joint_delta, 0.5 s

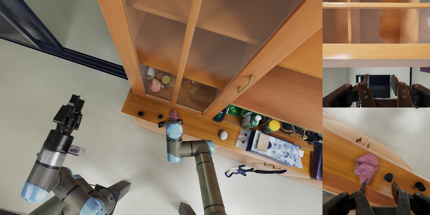R joints 112 -68 98 -139 -89 -5, 575 80 117, 28 14 -95, -47 89 0, 52. L joints 67 -127 113 -166 -67 -89, 434 379 682, 100 0 0, 0 0 -100, 45. Camera 338 52 1363, 24 8 -97, 33 -94 0

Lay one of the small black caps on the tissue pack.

R539589466427500515499 L500500500500500500499
